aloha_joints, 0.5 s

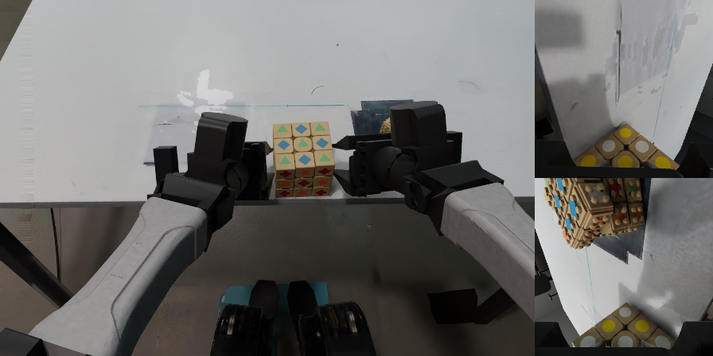R joints 13 120 99 -19 -4 97, 560 -65 60, 73 23 -65, -66 -2 -75, 38. L joints -18 119 98 -19 -4 -103, 555 41 60, 75 -17 -65, 66 2 75, 38. Camera 110 48 629, 59 0 -81, -2 -100 -1
[-0.309, 2.081, 1.707, -0.330, -0.068, -1.791, 0.51, 0.230, 2.091, 1.723, -0.339, -0.066, 1.698, 0.52]

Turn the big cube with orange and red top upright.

[-0.318, 2.030, 1.447, 0.354, -0.117, -1.640, 0.52, 0.245, 2.024, 1.444, 0.350, -0.021, 1.620, 0.52]
